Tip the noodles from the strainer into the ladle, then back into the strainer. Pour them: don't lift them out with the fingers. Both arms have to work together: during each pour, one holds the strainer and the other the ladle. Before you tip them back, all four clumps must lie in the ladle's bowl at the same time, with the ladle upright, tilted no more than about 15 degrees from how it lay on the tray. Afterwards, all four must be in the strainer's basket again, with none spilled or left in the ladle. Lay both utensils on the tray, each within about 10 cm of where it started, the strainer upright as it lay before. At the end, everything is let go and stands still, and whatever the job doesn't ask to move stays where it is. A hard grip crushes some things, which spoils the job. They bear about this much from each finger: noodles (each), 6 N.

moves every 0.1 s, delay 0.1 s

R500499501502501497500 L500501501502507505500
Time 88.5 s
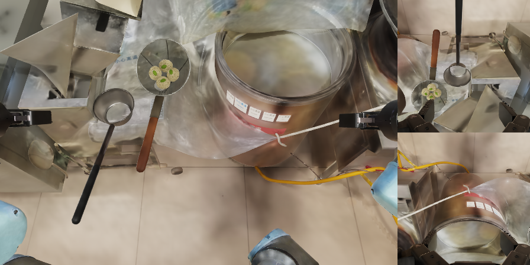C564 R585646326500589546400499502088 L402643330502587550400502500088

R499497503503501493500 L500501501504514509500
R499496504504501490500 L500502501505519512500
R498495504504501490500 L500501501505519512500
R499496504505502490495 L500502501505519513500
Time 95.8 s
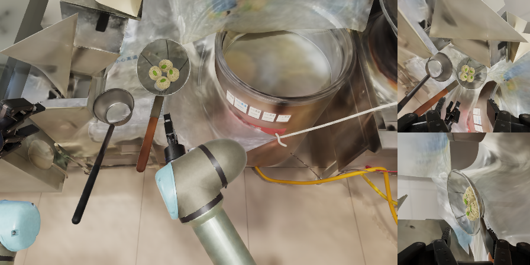C564 R462744379477499597507600502053 L403648333528567569551429548059

R487533475503494495500
R492520484502497497500
R497509493
R499502498
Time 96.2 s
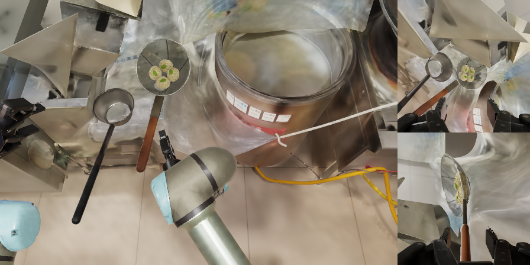C564 R459753373472497596511599506053 L403648333528567569551429548059

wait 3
L500504502
L500513507500502501500
L500528515501504503500
L500544521501506505500
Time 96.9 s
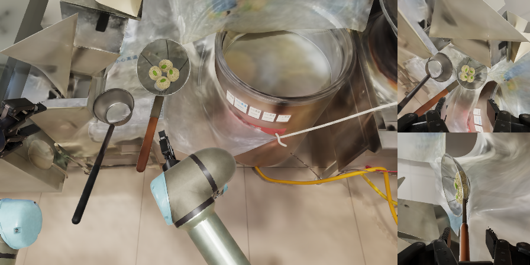C564 R459753373472497596511599506053 L403652336529567569553429547059

L500557523502507506500
L499567521502509506500
L498574515502510506500
L498577508502511507500
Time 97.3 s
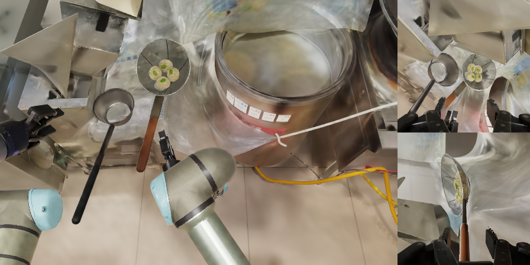C564 R459753373472497596511599506053 L402674344531567567563432539059

L499577499503511507500
L500574491503511507500
L500568483503510507500
L501559478503510507500
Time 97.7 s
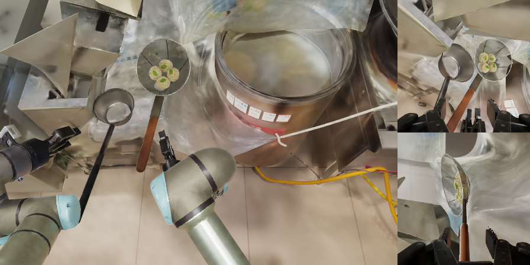C564 R459753373472497596511599506053 L402701342534568565573437527059

L501549475503509506500
L502538476502507504500
L501527480501505503500
L501516487501503502500
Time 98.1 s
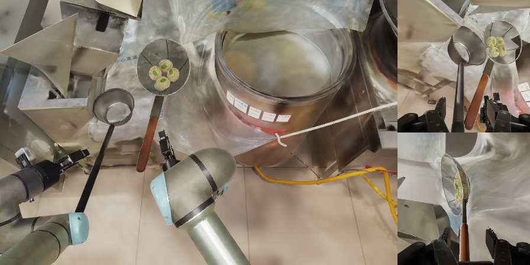C564 R459753373472497596511599506053 L403716333536568564579441518059

L500507494
L501502498
hold
hold
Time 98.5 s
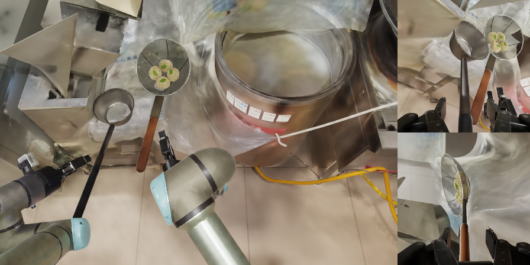C564 R459753373472497596511599506053 L403718332536568564580442517059

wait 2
R495501503 L503504497
R490501506 L505507494499501500500
R490501506 L505507494
R490501506499499500500 L506507495
R488501506 L508509495
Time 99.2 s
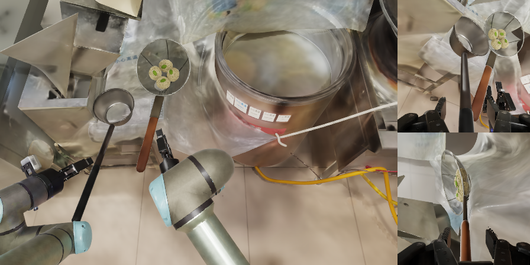C564 R456753374472497596511599506053 L404720330536568563580442516059

R489501505 L506508495499501500500
R489500505 L506508495
R490501506 L507509495
R487502507 L509511495
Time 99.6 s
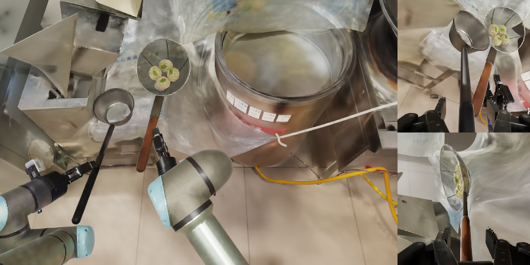C564 R451753376471498596511599506053 L407723328537569563580442516059

R488502507 L508511495
R489502506500500499487 L508510496500500500486
R489502505500500499487 L508510496500500500486
R491502504500500500487 L507509497500500500487
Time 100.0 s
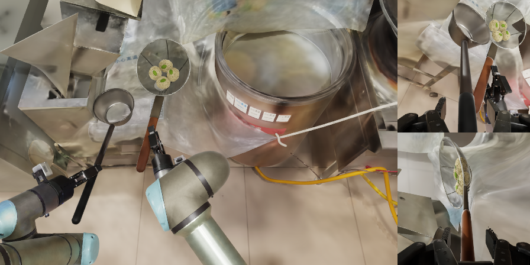C564 R447753379471498596512599506041 L410727327537569563580442516046

R491503504 L506508497
R495502503499500500461 L504505498499500500460
R497501501499500499461 L502502499499500500460
R500500500500500500461 L500500500500500500460
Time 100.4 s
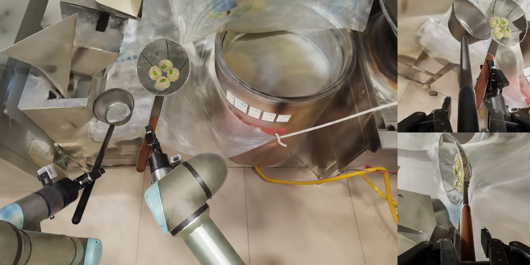C564 R445754379471499596512599505026 L412729326537569562580442517031

R500499501500500500475 L500500501501500500469
R501502501500500500483 L500500501501500500476
R501502501500500500483 L500500500500500500476
R500501501500500500483 L500499500500500500476
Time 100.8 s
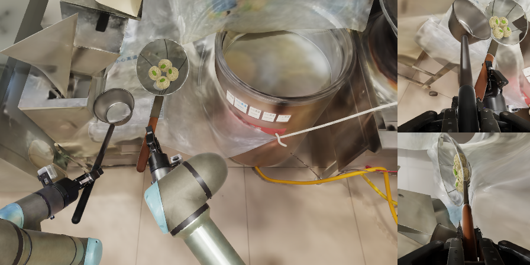C564 R445753379471498596511599506018 L412729326537569563580442516024

hold
R505499500 L495498501503500499490
R509496501501500500490 L490497502506501498490
R513493501 L490496502507500498490
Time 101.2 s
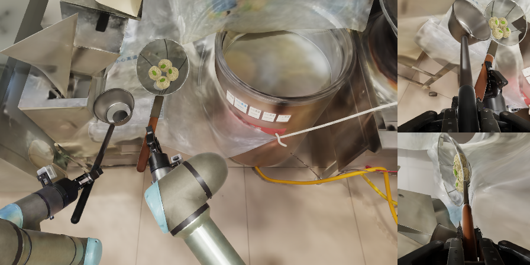C564 R446753379471498596511599506018 L411728326537567564580441515024

R513490502503500500490 L494495503508499498490
R514488501504500500490 L498495502507498498490
R512486501 L498495503505499498490
R510485499501500500490 L498494504
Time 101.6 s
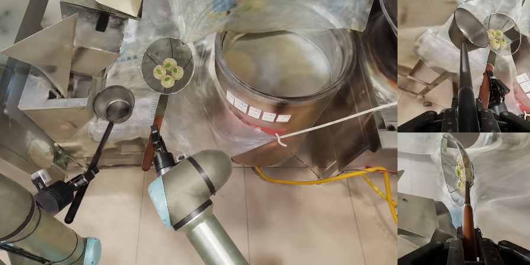C564 R451751380471495595512599509018 L409727327538560570578438510024

R509484498 L498493505501501499490
R509484498499500499490 L498493505501502500490
R508486499 L498494505
R506486499 L498494505501502500490
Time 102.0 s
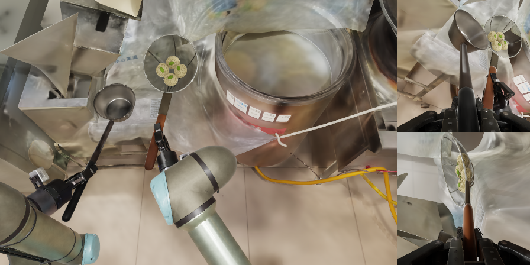C564 R454746379471497596513599507018 L408725329540559570578438509024

R505488499499501500490 L498495505
R504487499 L498494505501502500490
R504489499499501499490 L498495505
R503489498 L498495505500502500490
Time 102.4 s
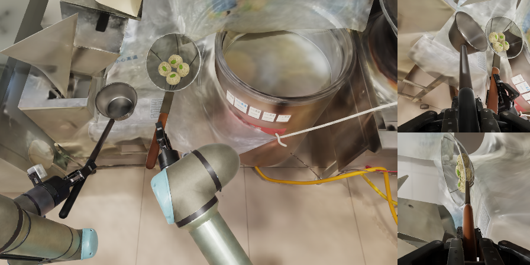C564 R456743378472499596514599505018 L407723330541559569578438507024

R503490499 L499496504
R502490499500500500490 L499495504
R502491500 L499496503501501500490
R502492500499500499490 L499496504
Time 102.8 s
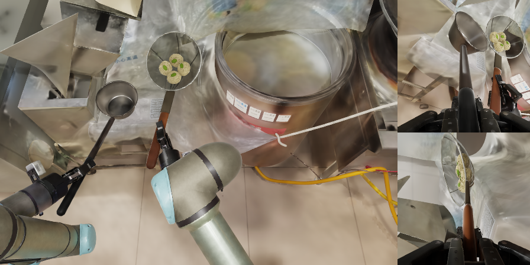C564 R457741378472500596515599505018 L407722331542559569578437506024

R502493500 L499497503
R502493499 L499497503500501500490
R502493500 L499497502
R502493500 L499497503
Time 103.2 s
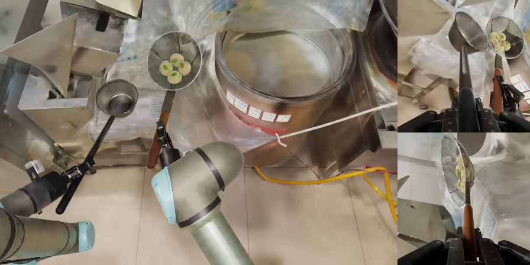C564 R458740377472501596516599503018 L406722333543559568578438505024

R501493500 L500498502
R501494499500500500490 L499497502500501500490
R501494500 L499498502
R501494500 L499497502
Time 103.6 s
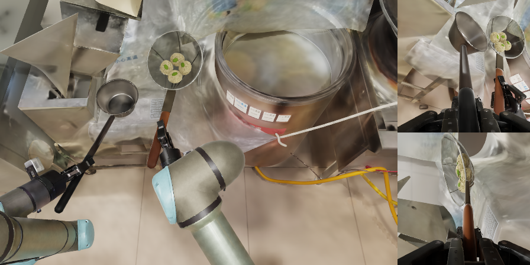C564 R458739377472502596516599503018 L406721333543559568578438505024

R501494500 L500498502
R501494500 L500498502
R501494500500500500490 L500497502501501500490
R501494500 L499497502
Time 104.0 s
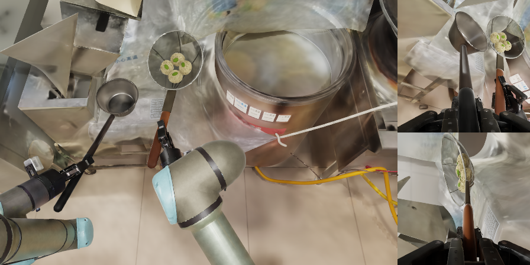C564 R459738377472502596516599503018 L406721334544559567578438505024

R501494500 L499497502
R501494500 L499498502
R501494500 L500498502
R500495500 L500498501
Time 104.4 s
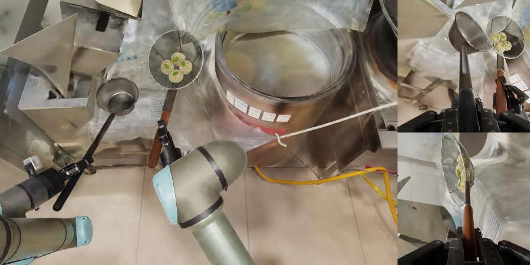C564 R459737377472503596517599502018 L406721334544559567578437504024

R500496501 L500498501
R500497501
R500497501
R500497501
R500497501
R500498500
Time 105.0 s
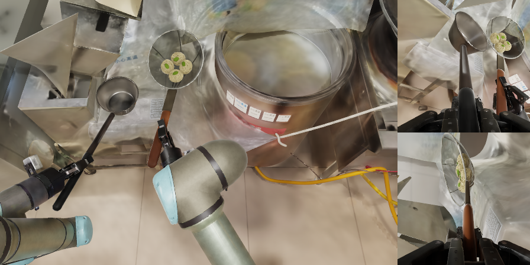C564 R459736377472502596516599502018 L406720334544559568578437504024

hold
hold
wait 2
R502495498498501498490 L501500502499502500490
R505490496496502496490 L503500505499503500490
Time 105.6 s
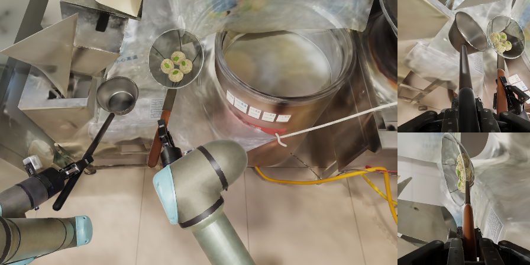C564 R459735377472502596516599502018 L406720334545559567578437503024

R508487495494502495490 L504499507500504500490
R508487495495502495490 L504500507500503500490
R505492496497501497490 L502501504
R505491496497501497490 L502501504499502500490
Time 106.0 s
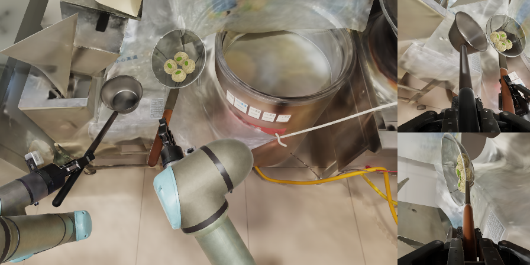C564 R462730375475510596522597496018 L407720337547559565578438501024

R504491496496501497490 L503500505500503499490
R505486495494501495490 L503500508500504499490
R505487495495502495490 L503501508499504499490
R506486494495502495490 L503501508499503500490
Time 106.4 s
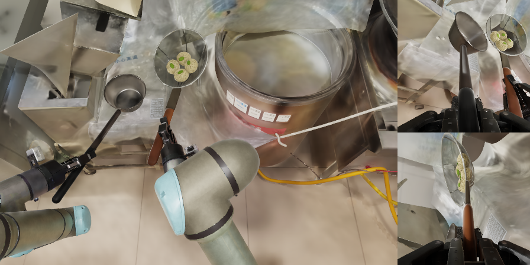C564 R463726374477516596526596490018 L408720339550559563577437497024

R506487494495502496490 L503501508499503500490
R504491495496501497490 L502500505
R502491496496501497490 L502501506499503500490
R501489496496501496490 L502501507499503499490
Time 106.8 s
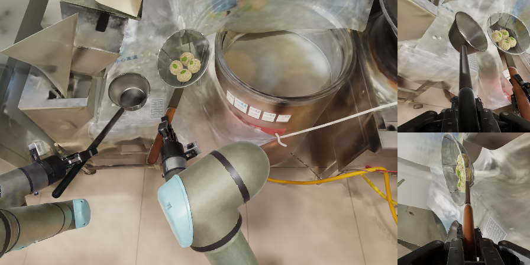C564 R465723372479522595530594485018 L408720341552560561577437496024

R502485495495502496490 L502501510500504499490
R501485494495502496490 L502502509500504499490
R502486494495502496490 L502502509499504500490
R502485494495501496490 L502501509499504500490
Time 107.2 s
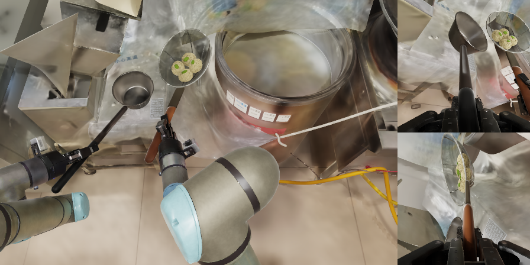C564 R465717370483529594534591479018 L409720345556559558576436492024

R502489496496501496490 L501501507
R500488496496501497490 L501501508500503500490
R499488495496502496490 L501503508499503499490
R498485494496502496490 L501503510499504499490
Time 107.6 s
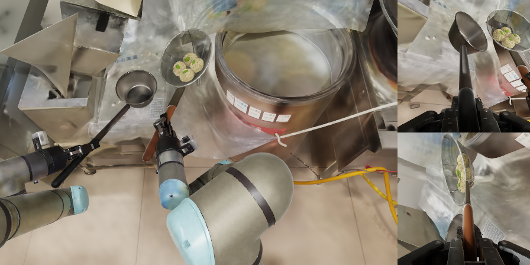C564 R466712369485534593538589473018 L409720348558560555576436489024

R498486494495502496490 L501503510499504499490
R498486495495502497490 L501502511499504500490
R498485495495502497490 L501502510499503500490
R498487496497502497490 L501502508499503500490
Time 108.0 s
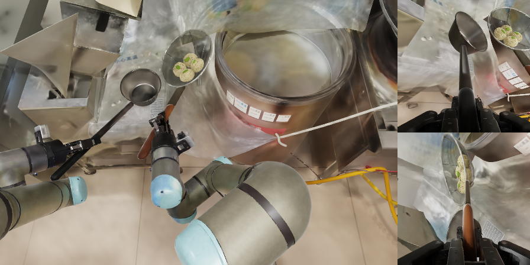C564 R465707367489540591541585467018 L410721352561560552575435486024

R500488496497501496490 L502501508500503499490
R500489496498500495490 L503498509500504499490
R501489496498499494490 L503497509499504499490
R501491496498499494490 L503497508499504500490
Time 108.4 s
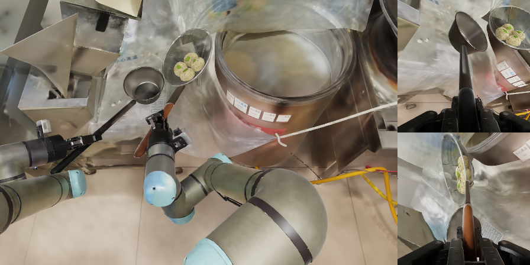C564 R465702365492543590546582465018 L410721355564560549574435483024

R501492496498500495490 L502497507
R501492496499500496490 L502497506500502500490
R500493497499500496490 L502498505500502499490
R501494498499500497490 L503498505500503499490
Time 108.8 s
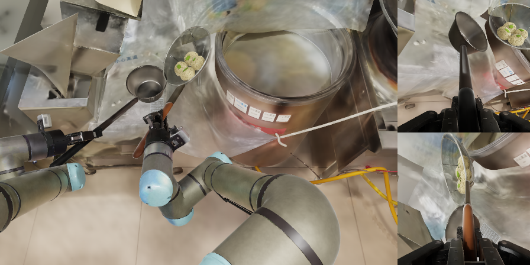C564 R465699364494545589550578463018 L411719357565560547573435481024

R500495498499500497490 L502498505
R501496499 L501499503
R500498499500499497490 L501499501499501500490
R501499499500499497490 L502498501
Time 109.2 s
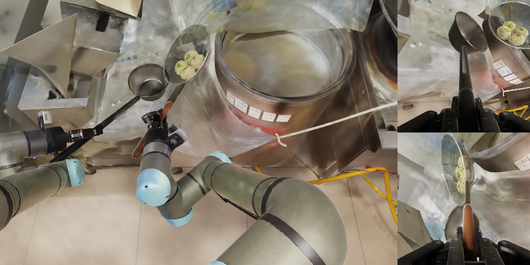C564 R465698363495546589552577463018 L411719358566559546573434480024

R501499499500498496490 L502496502
R501498499500499497490 L502496502
R500499499500499497490 L501497502500501500490
R501500499 L501497501
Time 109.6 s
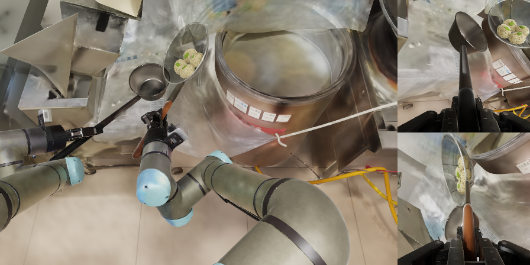C564 R465697363496546589556575464018 L412718359567560545572434480024

R500499499500499498490 L501497501
R501499499500499498490 L501497501
R501500499500498497490 L501498502500501500490
R501500499 L501497502
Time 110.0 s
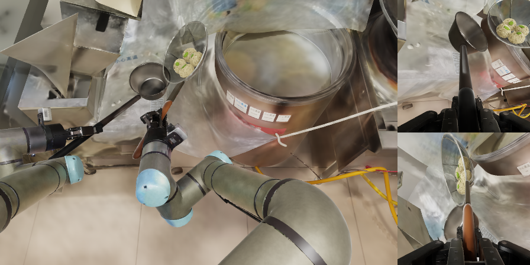C564 R465696363495546589558573465018 L412717359567560544572434479024

R501500499500499498490 L502497501
R501499499 L501497501
R501500499500499497490 L502498501500501500490
L501498501
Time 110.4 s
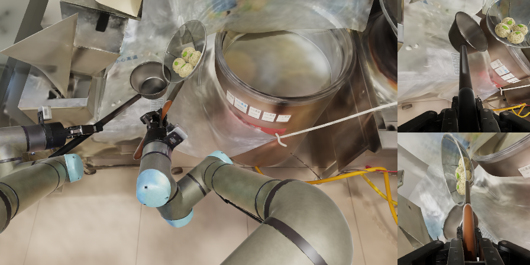C564 R465696363495546589560573466018 L412716360567560544572434479024

R501500499500499497490 L501497501
L501498501
R501501499500497493490 L501498501
R500501499499496489490
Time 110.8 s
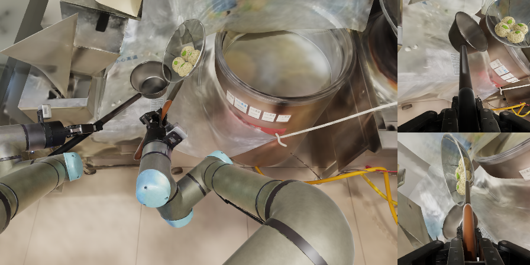C564 R465695362496546589563571467018 L412715360567560543572434478024

R500501499499495486490
R500500500499495487490
R501501500500495488490
R501501500500495488490
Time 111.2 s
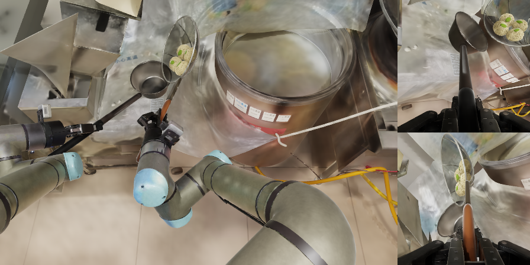C564 R465696362497547588576559471018 L412715360567560543572434478024

R501501500500496489490
R500501500500496488490
R500501500500496488490
R500502500500495488490
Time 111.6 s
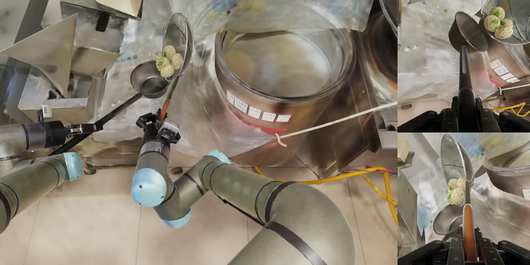C564 R466695362499547589585547476018 L412715360568560543572434478024

R500503501500495488490
R500503501500495488490
R500502500500496488490
R500502500500496489490
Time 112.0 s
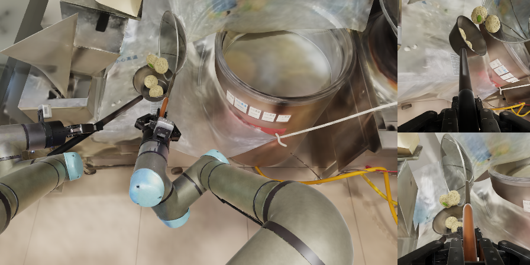C564 R466695362501546589592535481018 L412715360568560543572434478024

R500503500500495488490
R500504500500495488490
R500503500500497492490
R500503500500499497490
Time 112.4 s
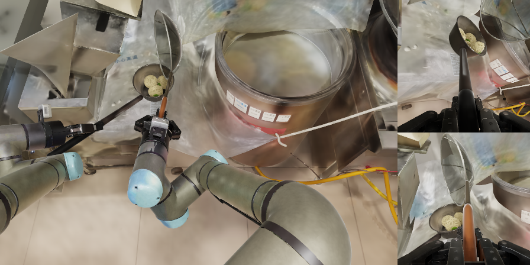C564 R466695362502545589597522487018 L412715360568560543572434478024

R500503500
R500503500
R501504500
R501504500
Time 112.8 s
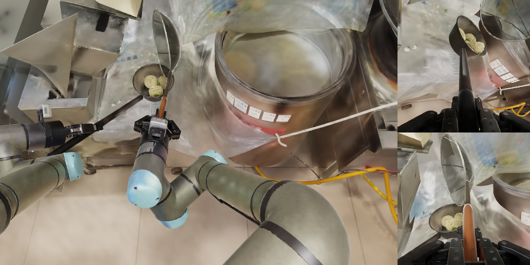C564 R466695362502545589597522487018 L412715360568560543572434478024

R500503500
hold
hold
hold
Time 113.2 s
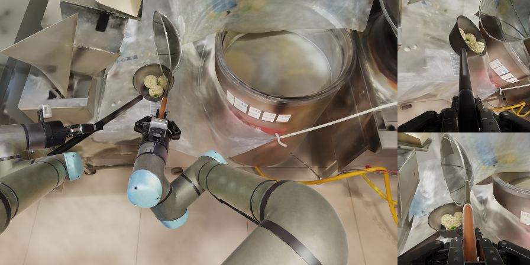C564 R466696362502546589597522487018 L412715360568560543572434478024

hold
R505498498498503503490 L499501501500499499490
R511497495496505507490 L497501503501497499490
R514495494495506508490 L496502504501496499490
R513499494495507512490 L496501505503497502490
R513501495495509515490 L497500505506498505490
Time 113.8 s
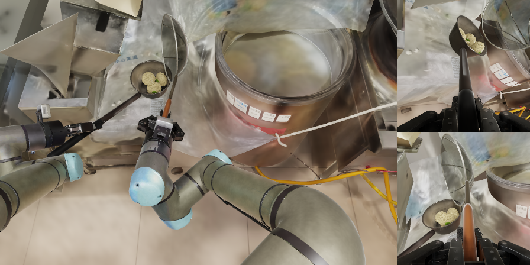C564 R469695361503551586593529479018 L411715362566558547572434479024

R512506495496510519490 L498495506509500512490
R510507495497509519490 L498492506511501516490
R506510493498508520490 L498491507511502518490
R504509492498508520490 L498493507512502517490
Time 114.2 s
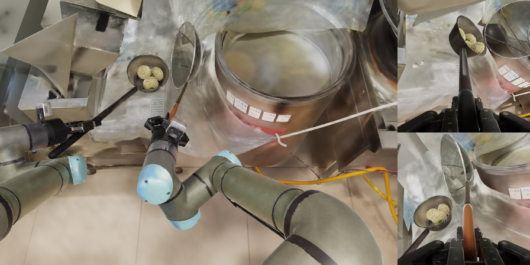C564 R473698359501555583581549467018 L410712364556562554582451471024

R502510491499507521490 L499494507512503518490
R502510490499506521490 L499494507513503518490
R501511490500505521490 L499495507512503518490
R500512491500503520490 L499494507513503517490
